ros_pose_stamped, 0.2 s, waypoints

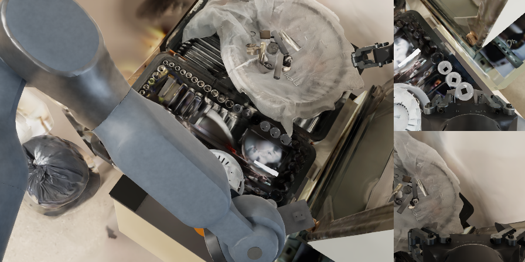R 674 -265 231, 54 -8 -84, 43 -83 36, 103. L 305 -163 36, 19 -28 -94, -82 -57 0, 33. Camera 143 51 870, 36 -4 -93, 29 -95 15
right_pose: {position: {x: 0.6738, y: -0.2651, z: 0.2311}, orientation: {x: 0.921, y: 0.266, z: 0.259, w: 0.120}}
right_gripper: {position: 0.1032}
left_pose: {position: {x: 0.3047, y: -0.1627, z: 0.0355}, orientation: {x: 0.872, y: -0.459, z: 0.152, w: 0.079}}
left_gripper: {position: 0.0334}

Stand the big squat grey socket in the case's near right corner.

right_pose: {position: {x: 0.6736, y: -0.2649, z: 0.2309}, orientation: {x: 0.921, y: 0.267, z: 0.258, w: 0.121}}
left_pose: {position: {x: 0.3059, y: -0.1637, z: 0.0274}, orientation: {x: 0.871, y: -0.453, z: 0.171, w: 0.089}}
left_gripper: {position: 0.0213}
